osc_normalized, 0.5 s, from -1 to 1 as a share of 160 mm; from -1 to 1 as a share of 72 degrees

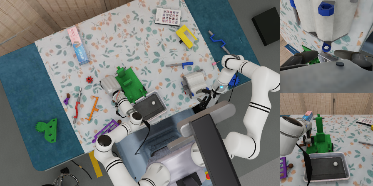R 230 -257 94, 58 43 -69, -80 10 -60, 30, tips -11 71 130, -10 124 137, -17 87 82, -34 86 77, -53 91 74. L 490 126 35, 5 3 -100, 100 8 5, 21, tips -5 72 133, -4 118 140, 7 85 85, 25 87 81, 44 93 78. Camera 255 77 1385, 10 -5 -99, -44 -90 0

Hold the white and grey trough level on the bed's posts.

[0.064, 0.050, -0.076, 0.000, 0.000, 0.000, 0.25, 0.000, 0.000, 0.000, 0.000, 0.000, 0.000, 0.000, 0.000, 0.000, 0.000, 0.000, 0.000, 0.000, 0.000, 0.000, 0.000, 0.000, 0.000, 0.000, 0.000, 0.000, 0.47, 0.000, 0.000, 0.000, 0.000, 0.000, 0.000, 0.000, 0.000, 0.000, 0.000, 0.000, 0.000, 0.000, 0.000, 0.000]
